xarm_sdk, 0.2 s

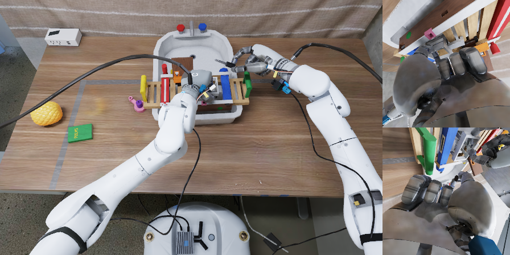R 716 -128 201, 4 77 -64, -97 19 16, 14, tips -45 -150 231, -44 -170 231, -20 -142 134, 1 -143 131, 21 -149 123. L 658 -61 125, 14 -19 -97, 98 17 11, 0, tips -57 161 213, -59 167 214, -32 149 122, -11 150 120, 9 156 112. Camera 158 9 845, 46 1 -89, -1 -100 -1
right.set_servo_cartesian([716.2, -127.9, 200.7, 166.0, 49.0, -111.6])
right.set_gripper_position(127)
right.move_thumb(-45.1, -150.0, 230.7)
right.move_index(-43.9, -170.4, 230.6)
right.move_middle(-19.9, -142.2, 134.3)
right.move_ring(1.1, -143.1, 130.9)
right.move_little(20.8, -148.5, 123.4)
left.set_servo_cartesian([658.1, -60.6, 125.0, 173.4, 12.2, 98.3])
left.set_gripper_position(0)
left.move_thumb(-57.4, 161.2, 212.8)
left.move_index(-58.5, 167.4, 214.0)
left.move_middle(-31.7, 149.1, 122.3)
left.move_ring(-10.6, 150.5, 119.6)
left.move_little(9.0, 156.4, 112.4)

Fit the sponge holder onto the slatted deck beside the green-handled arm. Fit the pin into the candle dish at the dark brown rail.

right.set_servo_cartesian([716.2, -128.1, 200.7, 166.0, 49.0, -111.6])
right.set_gripper_position(0)
right.move_thumb(-45.2, -149.9, 230.8)
right.move_middle(-19.9, -142.2, 134.2)
left.set_servo_cartesian([658.3, -61.5, 124.7, 173.4, 12.0, 98.4])
left.move_thumb(-57.8, 160.7, 213.2)
left.move_index(-58.4, 167.1, 213.8)
